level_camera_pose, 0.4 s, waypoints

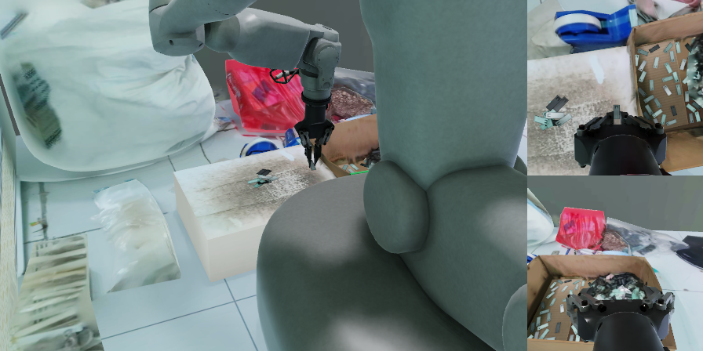R 498 593 1181, -38 58 72, 89 0 46, 97. L 121 698 1093, 0 100 0, 97 0 26, 11. Camera 844, 0 56 83, 100 0 0
R625648545462558572589500546097 L530675523500600500597500526011

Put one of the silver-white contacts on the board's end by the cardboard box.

L530676523500600500597500526006
